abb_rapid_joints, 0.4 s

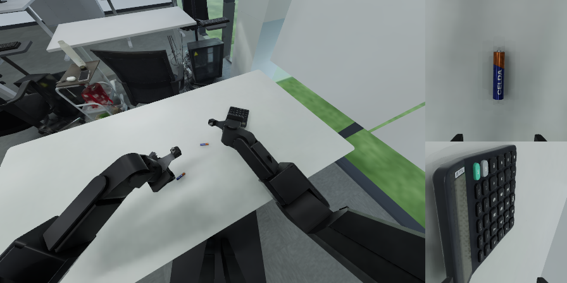R joints -18 5 37 -93 44 30 67, 594 -73 91, 81 -24 -53, 51 -16 85, 44. L joints -10 -37 -18 129 34 -12 -89, 332 194 93, 17 -19 -97, -74 -67 0, 38. Torso joints 40. Base. Camera 218 23 545, 50 2 -87, 1 -100 -1
T_ROB_R: MoveAbsJ [-18.1,5.5,37.1,-93.0,44.1,29.6,66.6], vmax, fine, tool0;
T_ROB_R: g_MoveTo 44.1;
T_ROB_L: MoveAbsJ [-10.3,-36.5,-18.1,129.1,33.8,-11.7,-88.5], vmax, fine, tool0;
T_ROB_L: g_MoveTo 37.8;
Set_torso [40.0];
Set_base [0.0,0.0,0.0];

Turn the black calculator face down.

T_ROB_R: MoveAbsJ [-18.1,5.5,37.7,-86.3,46.8,22.9,60.7], vmax, fine, tool0;
T_ROB_R: g_MoveTo 43.5;
T_ROB_L: MoveAbsJ [-11.3,-41.5,-22.3,127.9,32.6,-9.3,-80.8], vmax, fine, tool0;
T_ROB_L: g_MoveTo 37.4;
